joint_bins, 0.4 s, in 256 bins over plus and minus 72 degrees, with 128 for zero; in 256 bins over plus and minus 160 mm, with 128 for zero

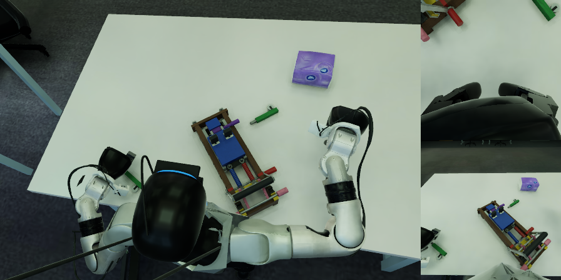R joints -34 -84 18 -8 -10 34 43, 314 -290 143, 0 29 -96, 100 -2 0, 22, tips -28 71 128, -28 101 122, -56 44 53. L joints 32 31 44 -28 64 -43 -15, 180 306 24, 14 22 -97, 87 -48 2, 29, tips 24 64 123, 29 104 124, 53 40 49. Camera -98 -164 902, 42 21 -88, 20 -97 -14

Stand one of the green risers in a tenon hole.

128 128 128 128 128 128 127 77 128 128 128 128 128 128 128 128 128 128 129 128 128 128 128 128 94 128 128 128 128 128 128 128 128 128
